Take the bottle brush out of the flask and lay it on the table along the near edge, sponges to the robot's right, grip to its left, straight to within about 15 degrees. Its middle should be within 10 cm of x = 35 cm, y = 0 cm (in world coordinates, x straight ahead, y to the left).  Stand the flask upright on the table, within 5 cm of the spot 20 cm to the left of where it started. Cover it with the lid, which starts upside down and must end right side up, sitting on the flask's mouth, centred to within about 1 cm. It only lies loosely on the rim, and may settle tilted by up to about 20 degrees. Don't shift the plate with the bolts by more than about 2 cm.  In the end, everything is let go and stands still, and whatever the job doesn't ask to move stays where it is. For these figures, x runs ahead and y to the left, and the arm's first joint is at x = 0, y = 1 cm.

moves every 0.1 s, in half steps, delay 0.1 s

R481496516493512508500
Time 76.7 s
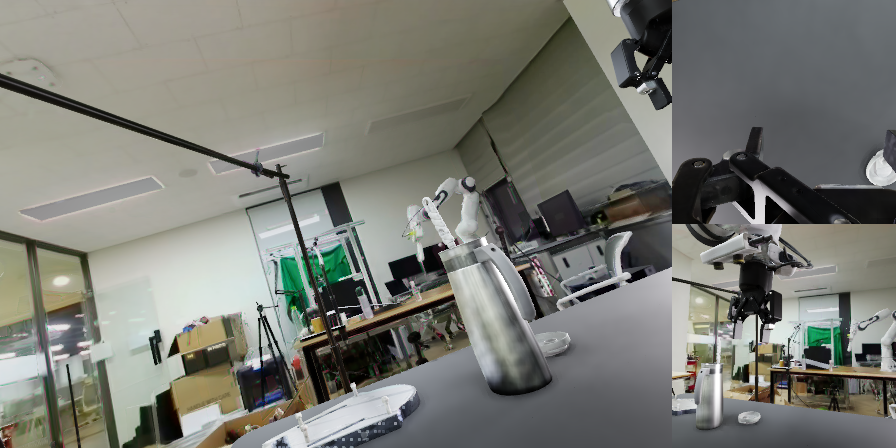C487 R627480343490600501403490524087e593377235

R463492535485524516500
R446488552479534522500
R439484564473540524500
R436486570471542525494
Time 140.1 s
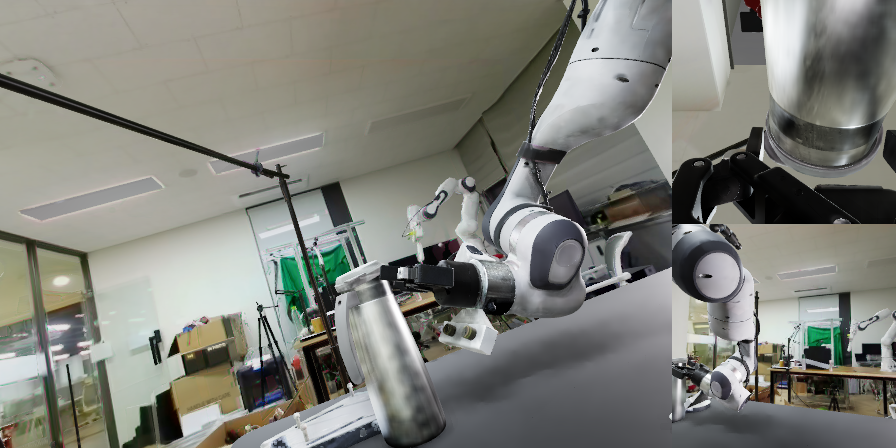C487 R508494382409461489511501401087e616440314

hold
hold
hold
hold
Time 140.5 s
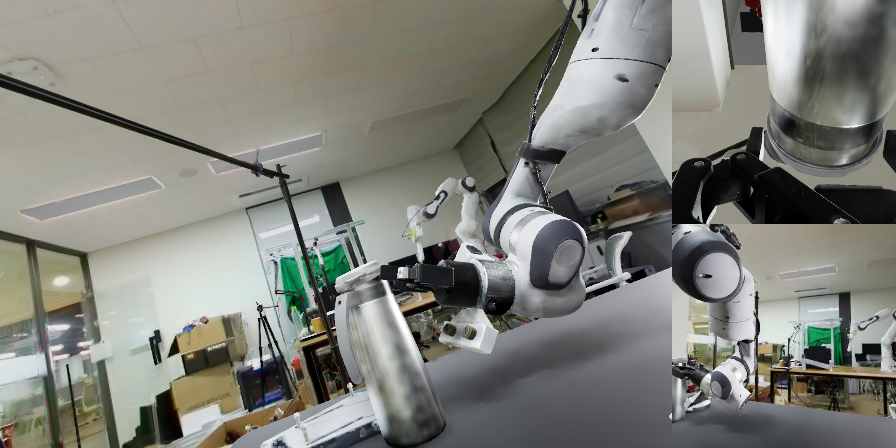C487 R508494382409461489512500401087e616440314

hold
hold
R515500499
R533500502
R562498507
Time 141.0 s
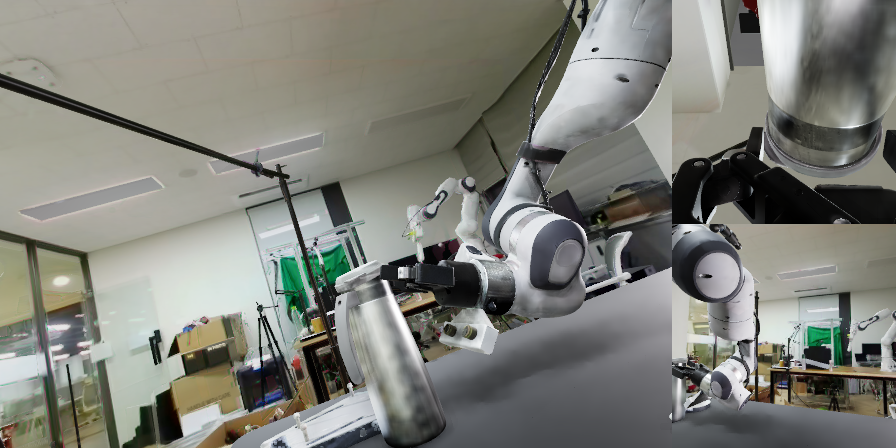C487 R508494382408461489512499401087e616440314

R581498508
R581496508
R573496505
R559494502
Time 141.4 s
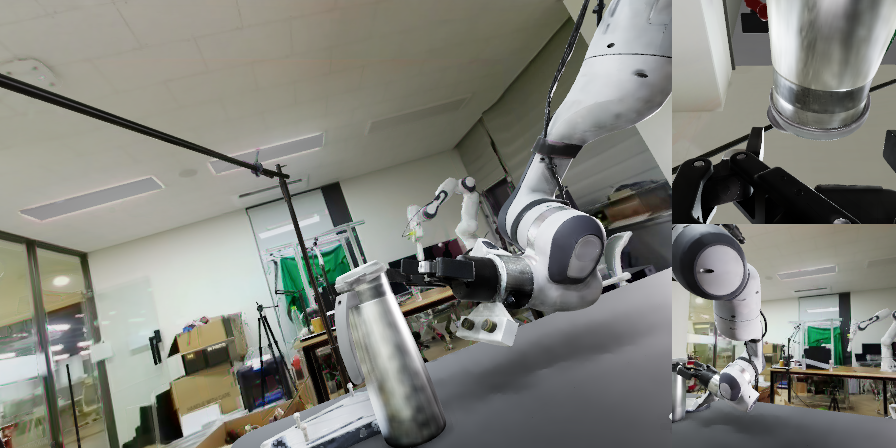C487 R518494384408461490512499401087e620440313

R548494499
R537494497
R531494497
R529494498
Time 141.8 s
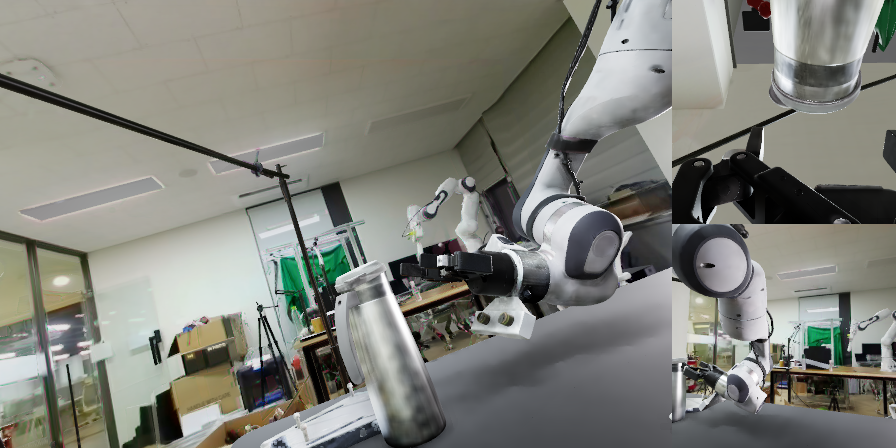C487 R524494385408461490511499401087e623440311

R527494498
R529496498
R529496496
R525494497
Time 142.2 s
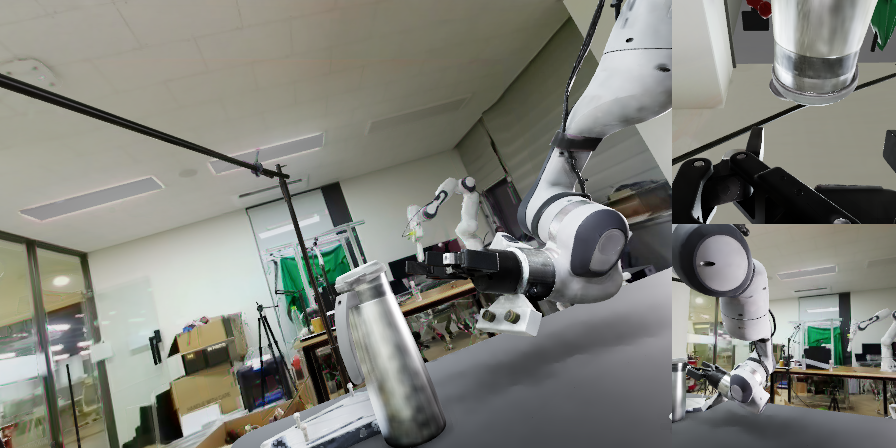C487 R527494385408461490512499401087e623440311

R520494497
R515494495
R510494495
R508494495
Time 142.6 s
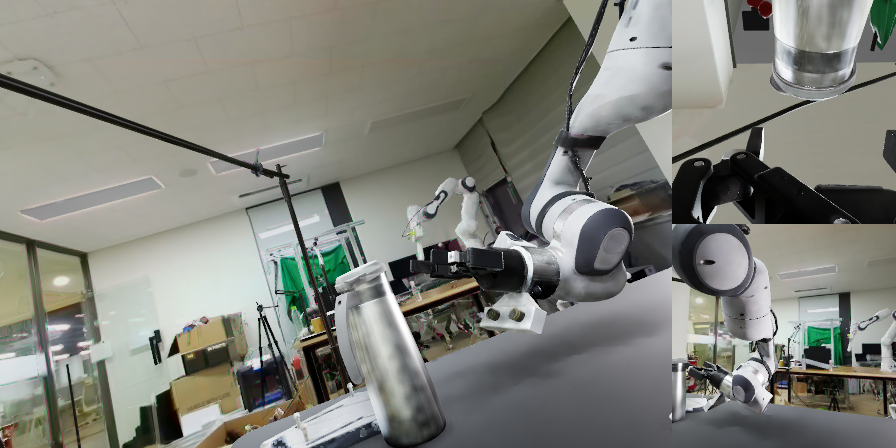C487 R529494385408461490512499401087e624440311

R508494495
R508496497
R505498498
hold
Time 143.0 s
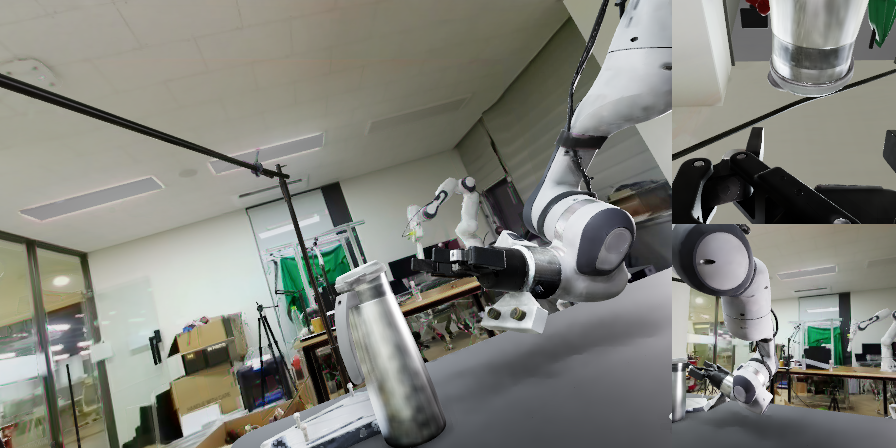C487 R530494385409461489512499401087e624440311

hold
hold
hold
hold
hold
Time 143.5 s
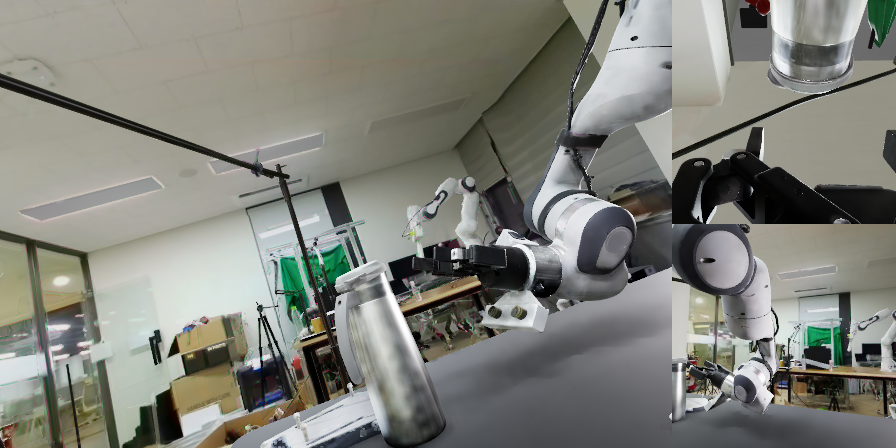C487 R530493385409461489512500401087e624440311

R497502497
hold
hold
hold
hold
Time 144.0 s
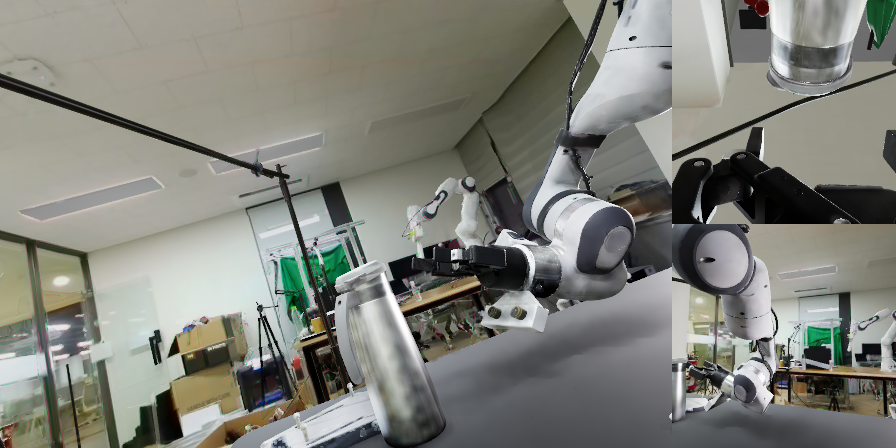C487 R530494385409461488513500401087e624440311

hold
hold
hold
hold
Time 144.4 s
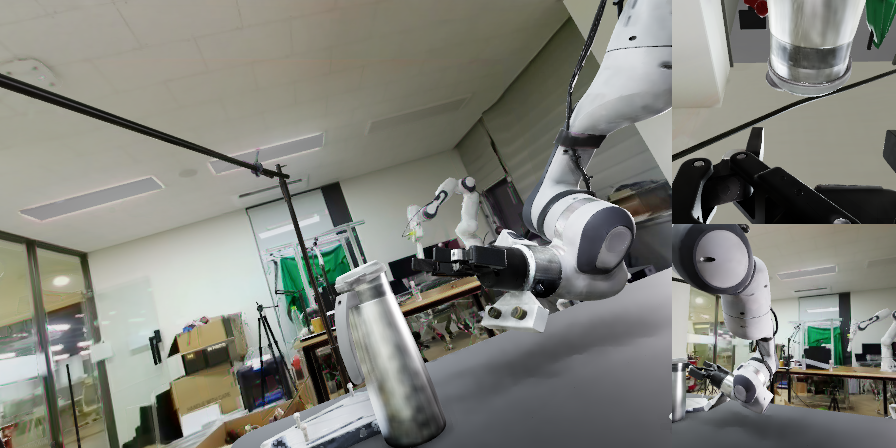C487 R530494384409461488513500401087e624440311

hold
hold
hold
hold
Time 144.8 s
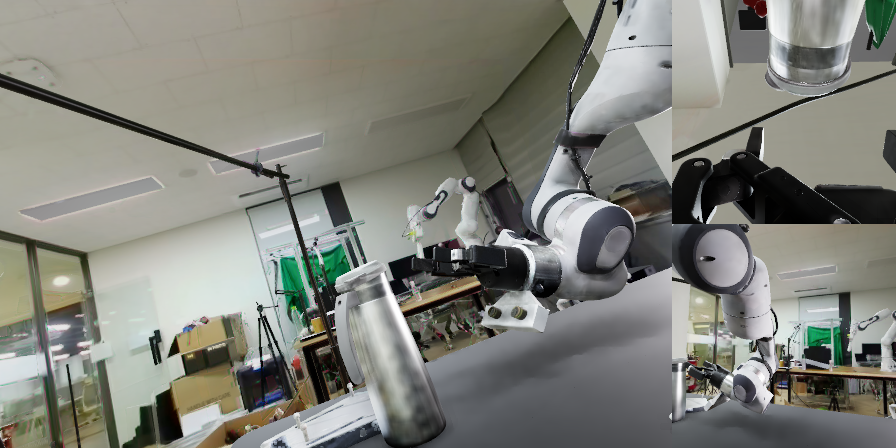C487 R530494384409461488513499401087e624440311

hold
hold
hold
hold
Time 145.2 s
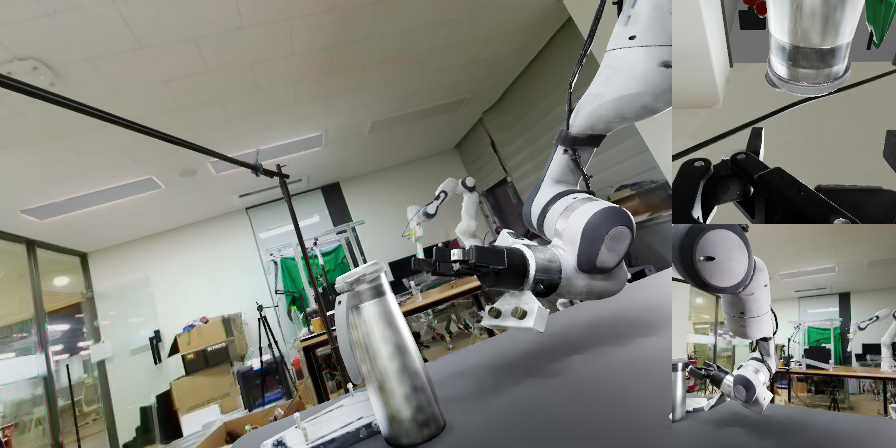C487 R530494384409461488513499401087e624440311

done
